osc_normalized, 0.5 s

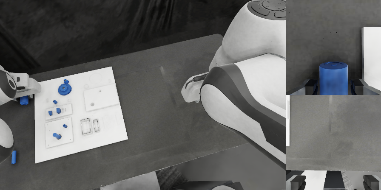R 325 -249 316, -4 -1 -100, -1 -100 1, 77. L 673 434 20, 0 0 -100, -5 -100 0, 43. Camera 167 8 790, 41 -12 -90, -30 -95 -1

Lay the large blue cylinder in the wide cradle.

[0.000, 0.000, 0.000, 0.000, 0.000, 0.000, -0.99, 0.001, 0.002, 0.000, 0.000, -0.004, -0.001, 0.27]
